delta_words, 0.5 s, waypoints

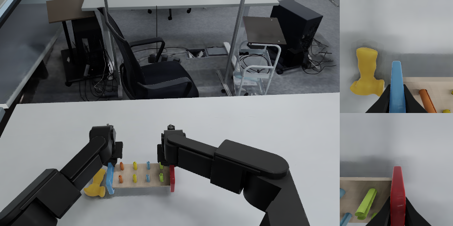R 14 803 504, -1 100 9, 100 1 5, 15. L -206 813 509, 1 100 0, 100 -1 7, 15. Camera 910, 1 73 69, 100 -1 0

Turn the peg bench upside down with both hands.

R left 1 down 12 near 7 tipaway 0 close 2 L left 6 up 3 near 10 tipnear 2 tipleft 1 close 15
